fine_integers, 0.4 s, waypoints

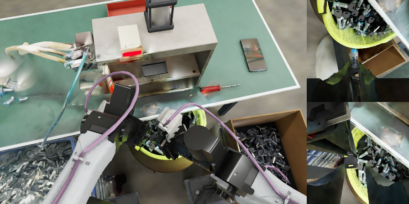R 180 -16 110, 63 62 -48, 67 -74 -8, 33. L 200 20 99, 19 -23 -95, 70 -66 29, 13. Camera 58 26 729, 36 -8 -93, -22 -98 0
18038,-1641,10981,-22448,-7956,-12857,3289,20014,2016,9877,26186,11204,1161,1260

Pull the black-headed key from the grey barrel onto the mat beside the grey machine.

18293,-511,9821,-22276,-7723,-12230,3248,19936,2023,9919,26198,11096,1030,0
